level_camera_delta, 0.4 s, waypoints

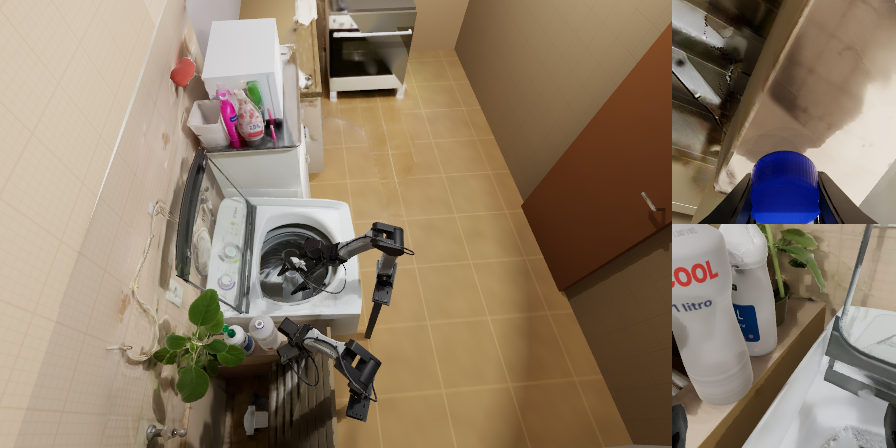R -196 1278 508, -77 24 -60, -61 4 80, 97. L -139 1424 303, -14 98 11, -57 -17 81, 30. Camera 1939, 0 85 52, 100 0 0

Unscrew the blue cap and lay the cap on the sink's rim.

R500488505501501503501 L493513509502498504485
